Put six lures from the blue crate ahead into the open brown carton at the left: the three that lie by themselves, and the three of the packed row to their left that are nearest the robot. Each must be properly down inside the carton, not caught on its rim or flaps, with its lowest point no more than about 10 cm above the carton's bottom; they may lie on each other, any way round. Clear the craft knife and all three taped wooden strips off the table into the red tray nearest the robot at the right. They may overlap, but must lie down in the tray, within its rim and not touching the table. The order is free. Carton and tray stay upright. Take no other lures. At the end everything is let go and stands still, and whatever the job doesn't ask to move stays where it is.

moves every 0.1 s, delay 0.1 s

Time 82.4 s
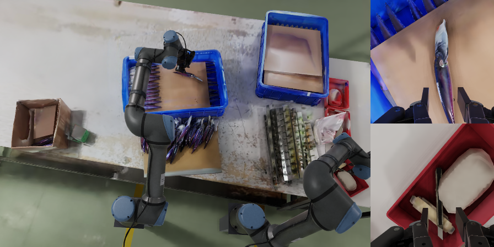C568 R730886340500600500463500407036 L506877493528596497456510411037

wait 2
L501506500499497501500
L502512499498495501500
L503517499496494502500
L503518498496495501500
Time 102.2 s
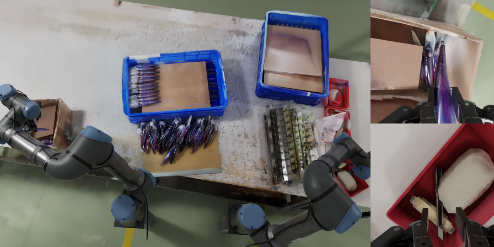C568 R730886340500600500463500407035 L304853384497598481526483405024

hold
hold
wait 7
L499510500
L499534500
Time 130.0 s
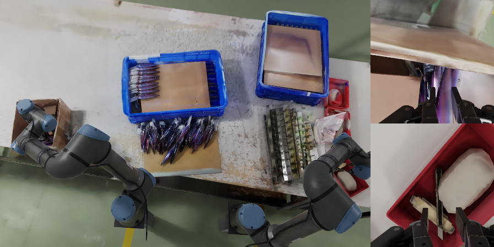C568 R730886340500600500463500407035 L309884383495598482524483404021

L500499500500500500513
L500493500500500500513
L498487500500500500505
L498488501
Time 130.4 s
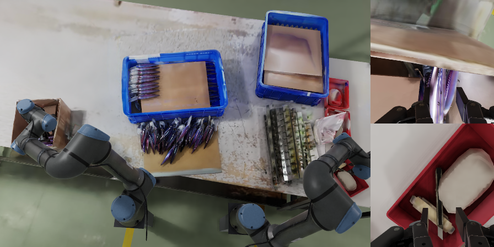C568 R730886340500600500463500407035 L310883383496598482524483404034

L498494501
hold
hold
hold
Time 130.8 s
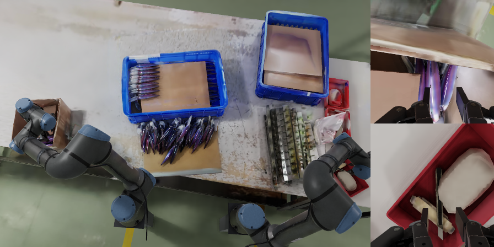C568 R730886340500600500463500407035 L309881383496598482524483404034

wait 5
L496483502
L490445505
L488410505
L492415503
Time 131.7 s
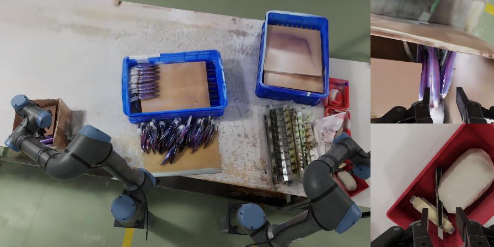C568 R730886340500600500463500407035 L307870384495598482524483404034

L498454500
L500489499
hold
hold
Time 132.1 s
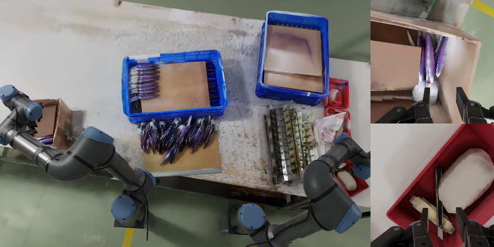C568 R730886340500600500463500407035 L306853384495598482524484404034

hold
hold
hold
hold
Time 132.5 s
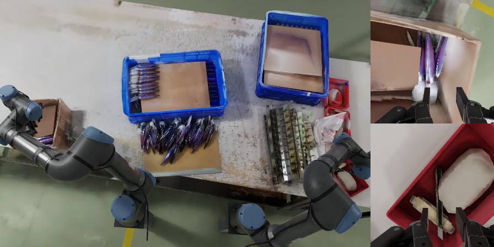C568 R730886340500600500463500407035 L306853384495598482524483404034

hold
hold
hold
hold
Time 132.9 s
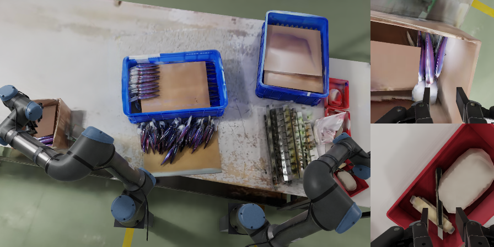C568 R730886340500600500463500407035 L306853384495598482524483404034

hold
hold
hold
hold
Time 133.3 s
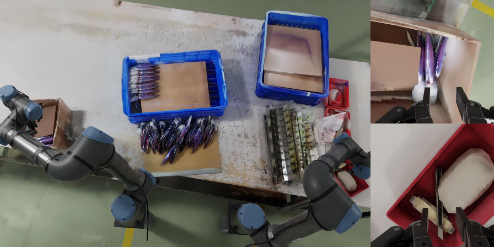C568 R730886340500600500463500407035 L306853384495598482524483404034

done
